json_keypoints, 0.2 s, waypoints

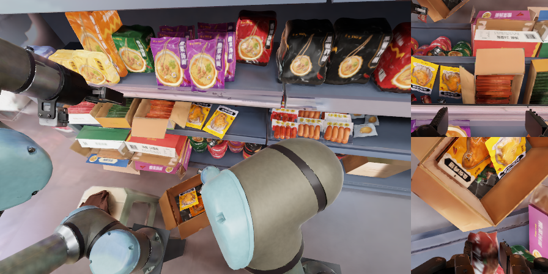R 368 114 440, 32 13 -94, 17 97 20, 34. L 372 374 978, 50 1 -86, 0 100 1, 87. Camera 85 11 1308, 51 17 -85, 17 -98 -9
{"right": {"points": [329.7, 98.1, 552.1, 363.8, 88.0, 434.3, 373.1, 140.5, 445.1]}, "left": {"points": [311.4, 373.0, 1081.4, 371.6, 427.4, 978.0, 372.0, 320.4, 977.4]}}

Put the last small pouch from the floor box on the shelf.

{"right": {"points": [354.5, 67.2, 613.2, 400.2, 57.7, 499.4, 394.8, 111.6, 505.8]}, "left": {"points": [311.4, 373.0, 1081.4, 371.6, 427.4, 978.1, 372.0, 320.4, 977.4]}}
